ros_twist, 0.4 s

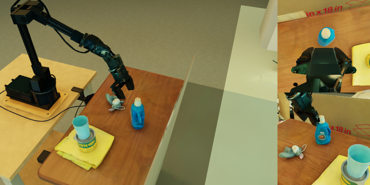R 326 37 127, 46 -8 -89, -19 -98 -1, 46. Camera 600 -584 730, -26 70 -67, 94 35 0

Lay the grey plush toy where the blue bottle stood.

twist: {linear: {x: -0.090, y: 0.046, z: -0.071}, angular: {x: 0.02, y: 0.12, z: -0.63}}
gripper: {position: 0.049}
